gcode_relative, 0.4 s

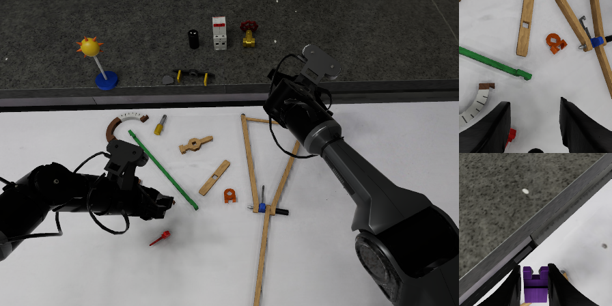R 539 -215 163, 64 -40 -66, -65 -73 -19, 17. L 308 103 140, 26 -52 -82, -50 -79 35, 38. Camera 91 -23 710, 48 -2 -88, -5 -100 0

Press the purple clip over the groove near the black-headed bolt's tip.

T1 G91 G1 X-37.4 Y14.1 Z-4.4 A8.1 B5.0 C-0.2 S0.0
T2 G91 G1 X-2.6 Y-22.3 Z16.2 A-8.6 B3.9 C3.3 S38.9
